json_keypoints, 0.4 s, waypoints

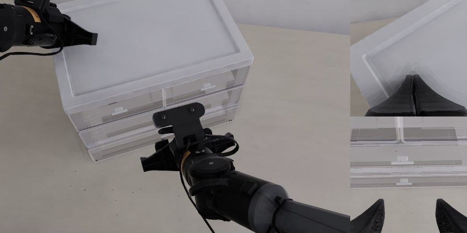R 285 1 127, 60 28 -75, 43 -90 0, 52. L 429 227 243, 67 -11 -74, -16 -99 0, 0. Camera 17 -29 717, 47 7 -88, 14 -99 0
{"right": {"points": [212.3, -33.1, 216.7, 269.3, 33.5, 127.2, 299.9, -31.5, 127.1]}, "left": {"points": [348.9, 239.7, 331.4, 427.3, 216.8, 242.9, 430.4, 236.6, 242.8]}}

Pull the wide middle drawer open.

{"right": {"points": [213.0, -26.4, 214.3, 269.7, 40.9, 125.1, 301.1, -23.8, 125.3]}, "left": {"points": [350.7, 237.9, 321.3, 428.2, 215.3, 231.9, 431.4, 235.1, 231.9]}}
